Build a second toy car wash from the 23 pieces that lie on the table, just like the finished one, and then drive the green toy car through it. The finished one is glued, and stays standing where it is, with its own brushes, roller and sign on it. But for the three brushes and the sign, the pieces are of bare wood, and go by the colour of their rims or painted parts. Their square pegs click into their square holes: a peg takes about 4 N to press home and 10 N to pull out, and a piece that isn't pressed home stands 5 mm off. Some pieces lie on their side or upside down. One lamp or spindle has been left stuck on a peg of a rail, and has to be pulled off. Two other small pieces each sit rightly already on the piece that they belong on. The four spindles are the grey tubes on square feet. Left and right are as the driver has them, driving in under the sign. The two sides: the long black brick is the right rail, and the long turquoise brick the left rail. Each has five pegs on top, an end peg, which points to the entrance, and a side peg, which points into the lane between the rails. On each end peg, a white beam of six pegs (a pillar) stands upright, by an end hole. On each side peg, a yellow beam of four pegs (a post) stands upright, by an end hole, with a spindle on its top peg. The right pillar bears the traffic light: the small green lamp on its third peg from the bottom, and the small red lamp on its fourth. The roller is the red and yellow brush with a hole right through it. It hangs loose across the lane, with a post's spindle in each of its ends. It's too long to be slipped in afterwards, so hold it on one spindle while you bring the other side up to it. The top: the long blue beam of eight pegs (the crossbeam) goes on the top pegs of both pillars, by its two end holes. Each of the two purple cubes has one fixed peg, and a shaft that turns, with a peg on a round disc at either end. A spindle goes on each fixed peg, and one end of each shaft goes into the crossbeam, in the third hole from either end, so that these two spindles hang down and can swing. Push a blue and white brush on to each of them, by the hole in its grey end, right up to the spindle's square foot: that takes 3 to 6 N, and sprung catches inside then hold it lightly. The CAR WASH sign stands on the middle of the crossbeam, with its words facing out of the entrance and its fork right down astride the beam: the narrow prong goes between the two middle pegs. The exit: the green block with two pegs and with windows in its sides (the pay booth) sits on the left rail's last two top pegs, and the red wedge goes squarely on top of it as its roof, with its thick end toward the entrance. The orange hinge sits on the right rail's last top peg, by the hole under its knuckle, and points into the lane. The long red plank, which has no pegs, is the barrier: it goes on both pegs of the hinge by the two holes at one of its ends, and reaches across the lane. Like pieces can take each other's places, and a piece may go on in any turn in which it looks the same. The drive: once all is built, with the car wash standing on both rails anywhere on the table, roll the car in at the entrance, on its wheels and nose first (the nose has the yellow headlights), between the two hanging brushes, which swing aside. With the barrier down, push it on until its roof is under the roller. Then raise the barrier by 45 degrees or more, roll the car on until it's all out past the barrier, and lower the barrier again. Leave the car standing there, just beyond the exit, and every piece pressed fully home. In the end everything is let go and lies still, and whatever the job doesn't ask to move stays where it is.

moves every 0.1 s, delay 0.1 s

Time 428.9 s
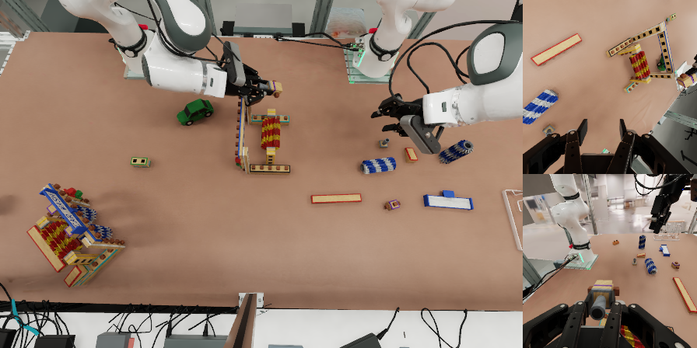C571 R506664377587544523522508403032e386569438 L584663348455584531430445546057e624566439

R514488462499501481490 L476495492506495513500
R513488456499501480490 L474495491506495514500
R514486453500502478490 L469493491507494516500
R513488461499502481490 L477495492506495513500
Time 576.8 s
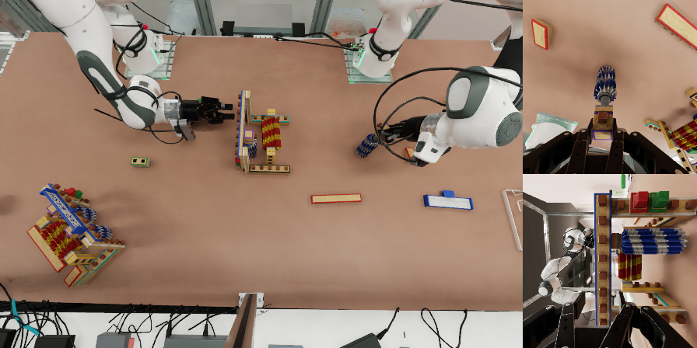C571 R475692375600500498500600500058e375582411 L603689356475586545412500452032e627570428

hold
L500501502
L500501502
L500501502
L500502502
L500502502
L500503502
L500503502
L500503501
L500503501
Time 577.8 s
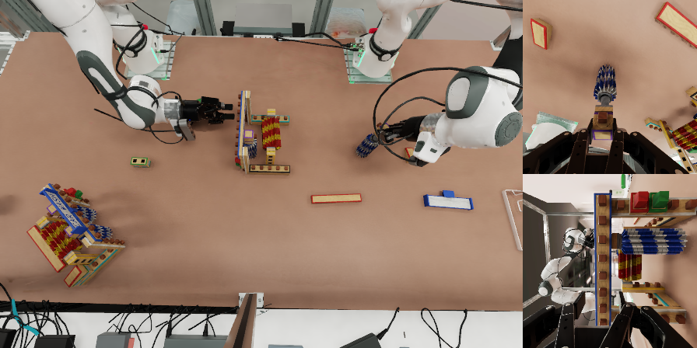C571 R475692375600500498500600500058e375582411 L603690356475586545412500452032e627570428

L501503500
L501503500
L500504499
L500504499
L500505499
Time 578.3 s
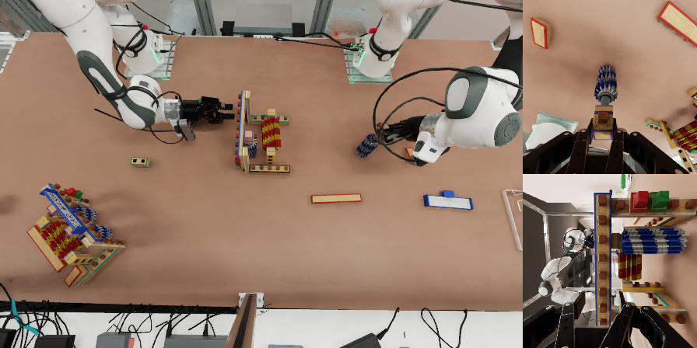C571 R475692375600500498500600500058e375582411 L603690356475586545412500452032e627570428

L500506499
L500508498
L499508498
L499507498
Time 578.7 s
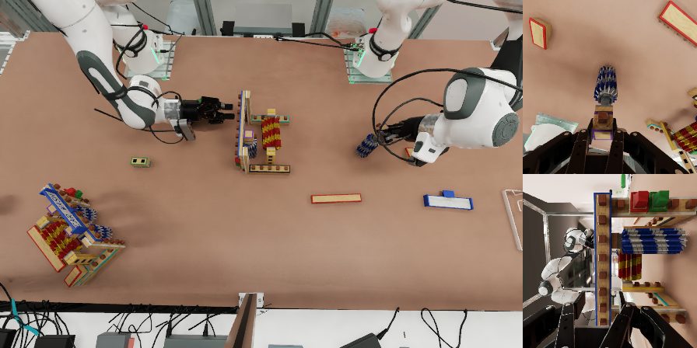C571 R475692375600500498500600500058e375582411 L603692356475586545412500452032e627570427

L499504498
L500502498
hold
hold
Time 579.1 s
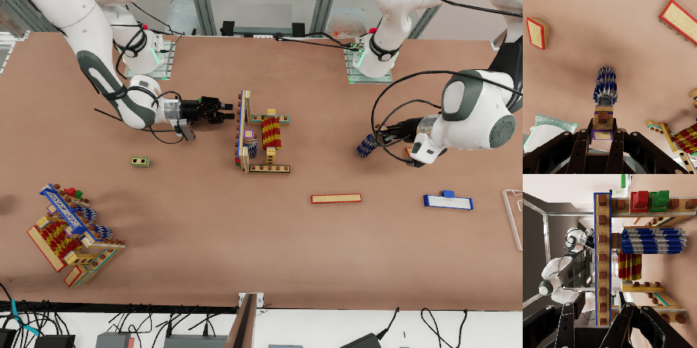C571 R475692375600500498500600500058e375582411 L603693356475586545412500452032e627570427

hold
L500505499
L500510500
L500514500
L500517501
L500517501
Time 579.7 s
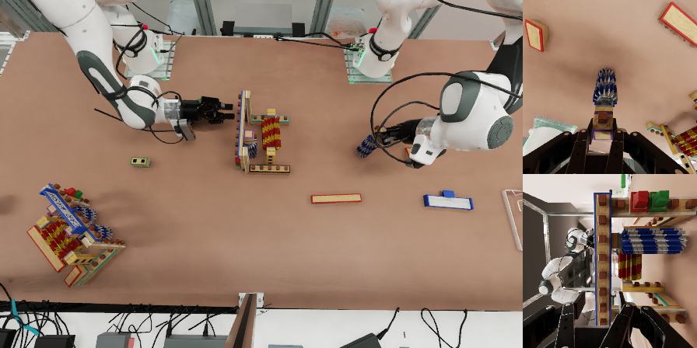C571 R475692375600500498500600500058e375582411 L603696356475586545412500452032e627571425

L501516501
L501516501
L501514501500500499490
L501515501
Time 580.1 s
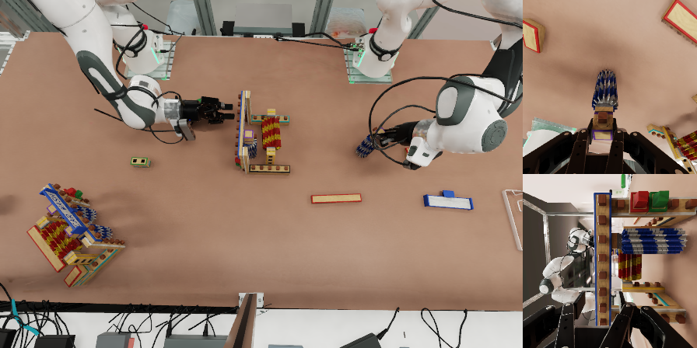C571 R475692375600500498500600500058e375582411 L603698356475586545412500452032e628571424

L502517501
L502518501
L502518501
L502518501
L502518501
L502518501
L502518501
L502518501
L502518501
L502518501
L501513501
L501509500
L501504500
L500500500500500500490
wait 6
R506499500
R512499500500498500500
R516500500
R515500498
R516502496
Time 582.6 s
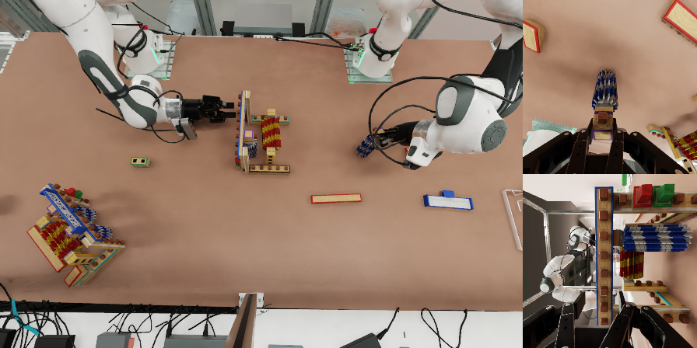C571 R477691376600499500501600500058e375582411 L603698356475586545412500452032e627571424

R516504495
R517506494
R516507494
R517507493
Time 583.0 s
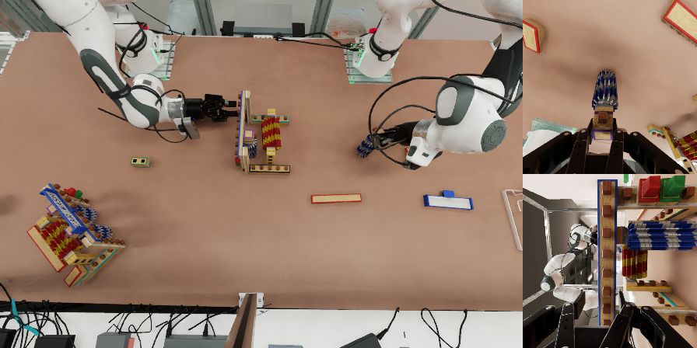C571 R479690377600499501501600499058e376582411 L603698356475586545412500452032e627571424

R518508493
R516508492
R514509492
R512509491
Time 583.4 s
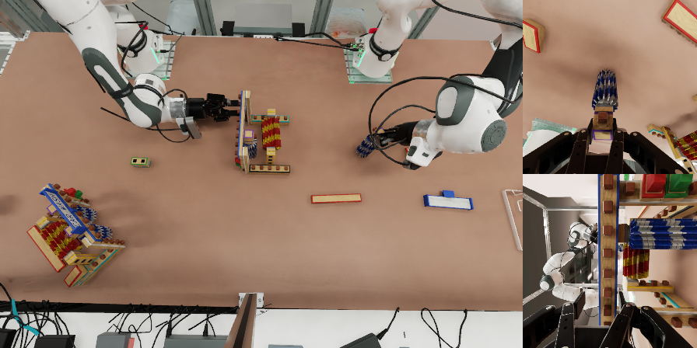C571 R480689377600499502501600499058e376582411 L603698356475586545412500452032e627571424

R511509491
R511509491
R511509491
R510509493
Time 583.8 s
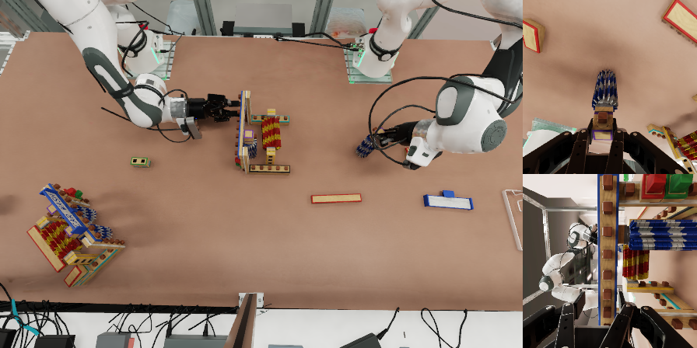C571 R481690376600500501500600499058e377582411 L603698356475586545412500452032e627571424

R507508495
R504506497
R500504497
R498502498
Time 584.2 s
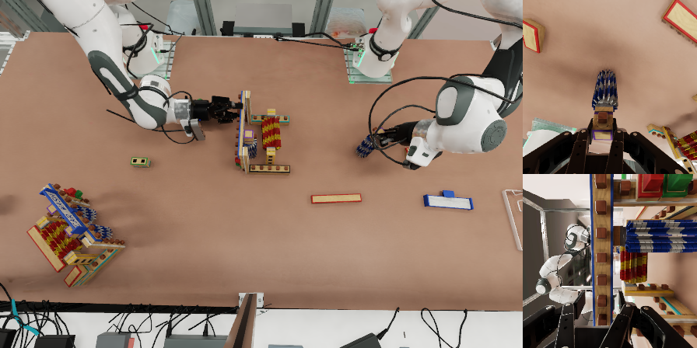C571 R484692375600500500500600500058e378584410 L603698356475586545412500452032e627571424

R497500499
R498498500
R499497502
R500496502
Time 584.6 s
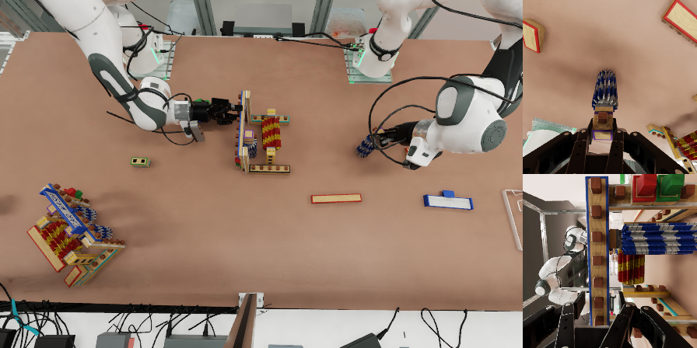C571 R483693375600500500500600501058e378584409 L603698356475586545412500452032e627571424

R500496502
R500496502
R500496502
R499497502
R499497502
R499498502
R499498502
R499498502
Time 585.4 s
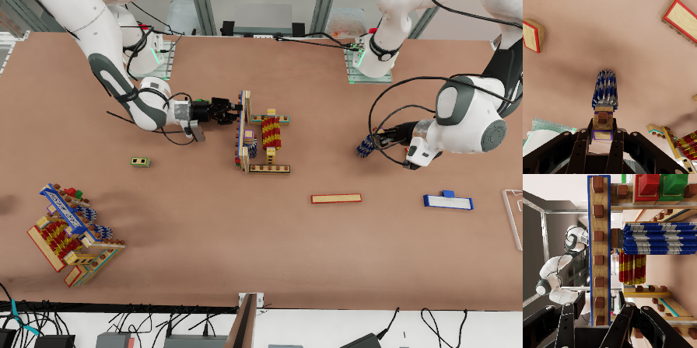C571 R484692374600500500500600500058e378584409 L603698356475586545412500452032e627571424

R499499502
R499499502
R499500502
R499501502
R499501502
R499500502
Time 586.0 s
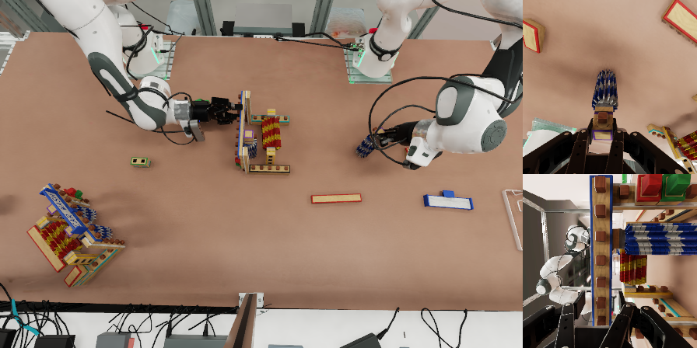C571 R483692375600500500500600500058e378584410 L603698356475586545412500452032e627571424

hold
hold
hold
hold
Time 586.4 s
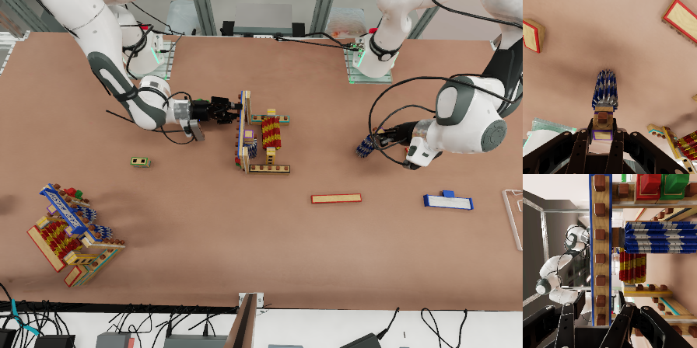C571 R483692375600500500500600500058e378584410 L603698356475586545412500452032e627571424

hold
hold
R500501499500499500460
R500501499500499500460
R500501499500499500460
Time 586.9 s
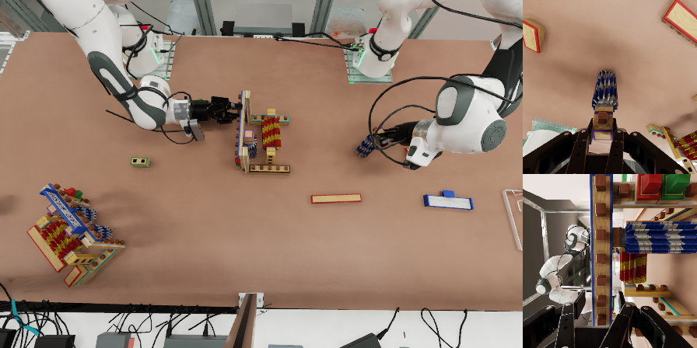C571 R483692375600500500500600500041e378584410 L603698356475586545412500452032e627571424

R500501499500499500460
R500500499500499500468
R500500499500499500468
R500500499500499500468
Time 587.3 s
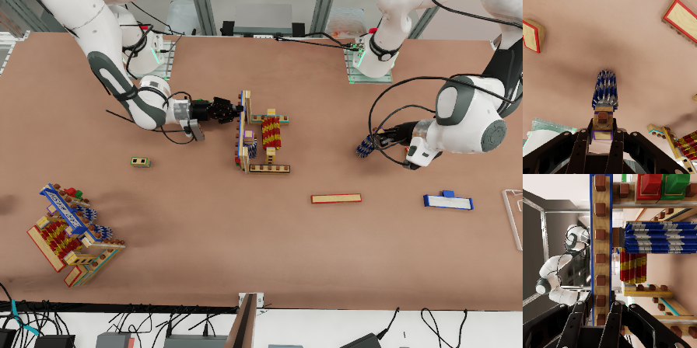C571 R483692375600500500500600500032e378584410 L603698356475586545412500452032e627571424

hold
hold
hold
hold
hold
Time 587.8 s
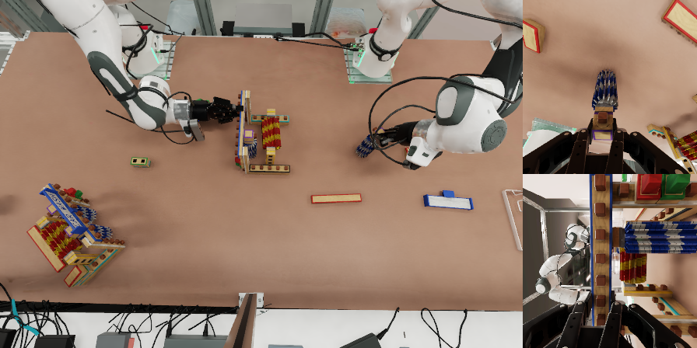C571 R483692375600500501500600499032e378584410 L603698356475586545412500452032e627571424

hold
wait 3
L497484501500498500490
L494468501500496500490
L480463503500492501490
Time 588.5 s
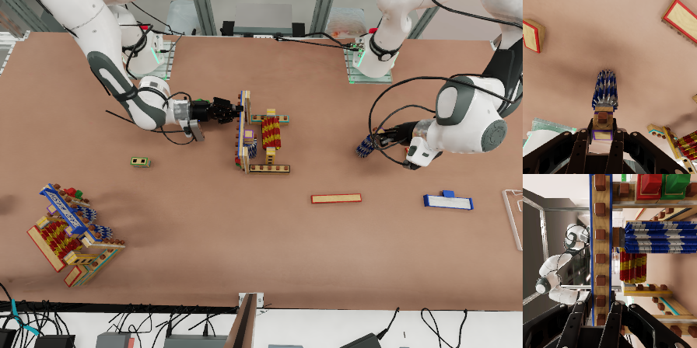C571 R483692375600500501500600500032e378584410 L603697356475586544412499452032e627571425

L465459505500487501490
L452461508500484502490
L458470510501487502490
L457474513501486502490
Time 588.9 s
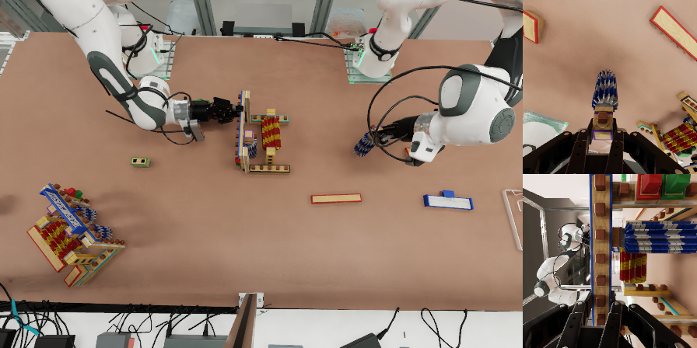C571 R483692375600500501500600500032e378584410 L595689355471587540417498444032e625569430

L456476513501484503490
L451475512501482503490
L461479510500486503490
L460479510500486502490
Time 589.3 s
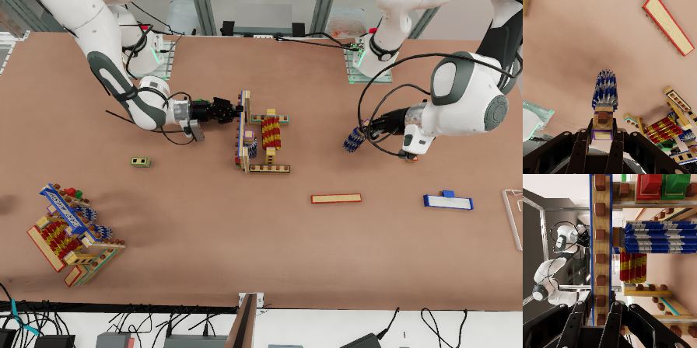C571 R483692375600500501500600500032e378584410 L583684357465586537424497435032e623567435

L457478510500484503490
L452476511500482503490
L460479510500485503490
L460478512500485503490
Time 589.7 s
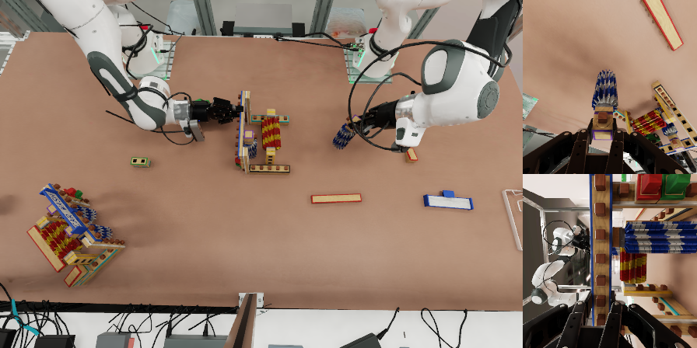C571 R483692375600500501500600500032e378584410 L572680358459585533432496427032e622566440

L459477512501484503490
L454475512501482504490
L462479511501486503490
L461479512501486503490
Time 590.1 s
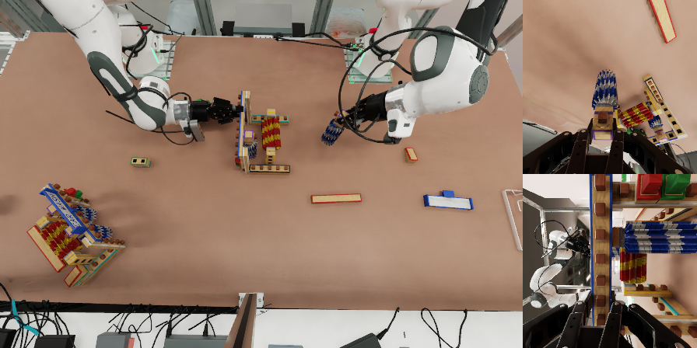C571 R483692375600500501500600500032e378584410 L561675360454584528441494419032e620565445

L459478512502484503490
L454476513502482504490
L463479512502486503490
L463479513502486504490
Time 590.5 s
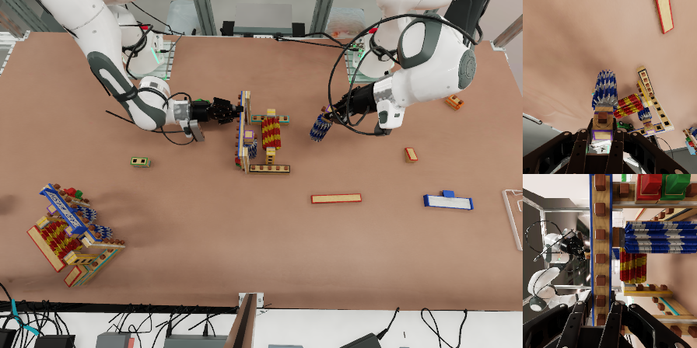C571 R483692375600500501500600500032e378584410 L550671362449583523451494413032e619564450

L461477513502485504490
L456476514503483505490
L464479513502486504490
L463479515503485504490
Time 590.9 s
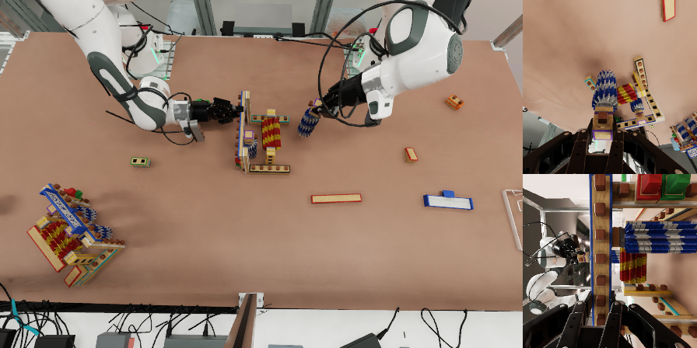C571 R483692375600500501500600500032e378584410 L539666365444581519461494408032e617563454

L462477515503484505490
L458475517504483506490
L466479515503486504490
L466479516503486504490
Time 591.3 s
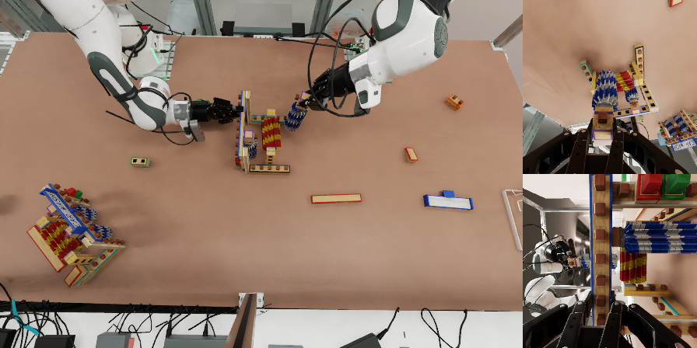C571 R483692375600500501500600500032e378584410 L528661368439578513472495404032e617563458

L464478516504485505490
L458476517504484507490
L467480516504487506490
L465483515504486506490
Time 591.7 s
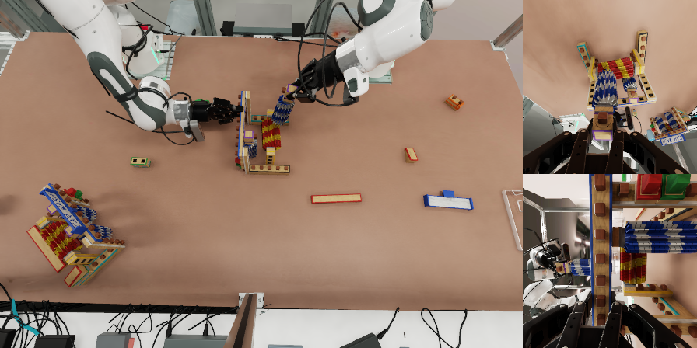C571 R483692375600500501500600500032e378584410 L517657371435575508483496402032e616563462

L462486513505485506490
L459487512505484507490
L465504511505487506490
L473520509504490504490
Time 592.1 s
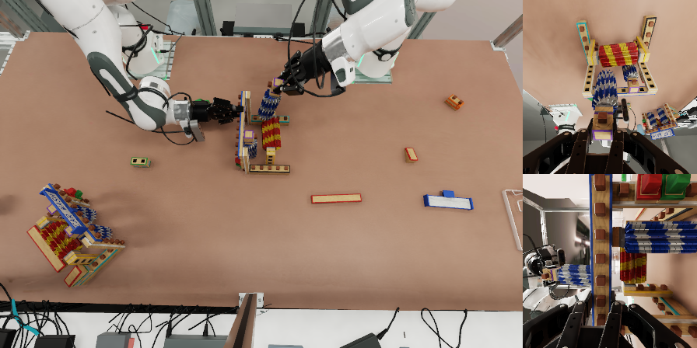C571 R483692375600500501500600500032e378584410 L507654374430572501495497400032e615564463

L481529505504493503490
L485531501504496502490
L485528499503498503490
L485525498503498503490
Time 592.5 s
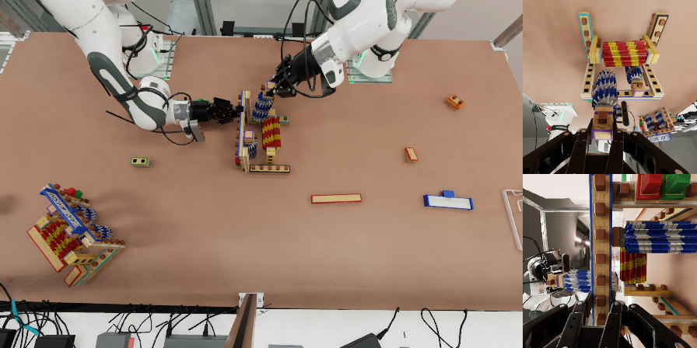C571 R483692375600500501500600500032e378584410 L504665375431572500499498400032e613564458

L483523499502498504490
L482522500502498504490
L480521500501498504490
L480522499501498503490
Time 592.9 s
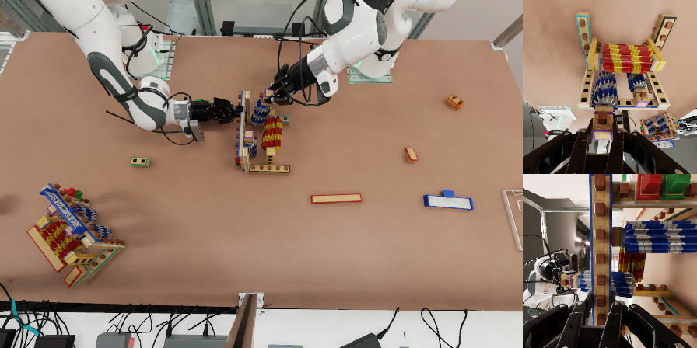C571 R483692375600500501500600500032e378584410 L503672375431572500499499400032e611565452

L480522498502499503490
L480522498502499504490
L480521497502498503490
L480520496502498502490
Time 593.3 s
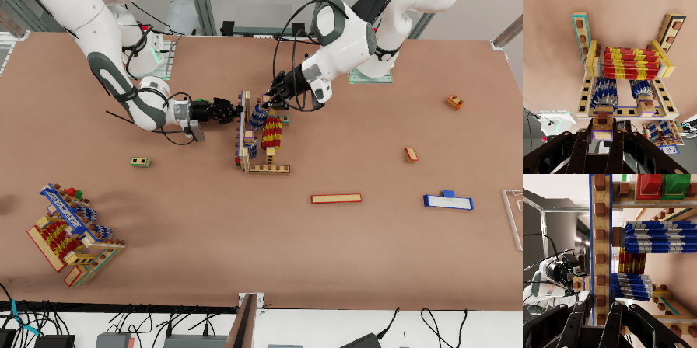C571 R483692375600500501500600500032e378584410 L501681376431572500498499400032e609566445

L480518497502498500490
L480516497501498499490
L481514497501498498490
L482511498501499497490
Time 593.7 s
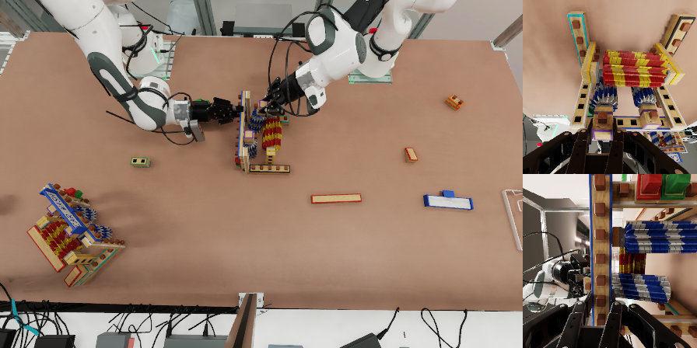C571 R483692375600500501500600500032e378584410 L498687375433574500499499400032e606568439

L483507498501499497490
L485505498502498498490
L486504498502497498490
L486504498502497498490
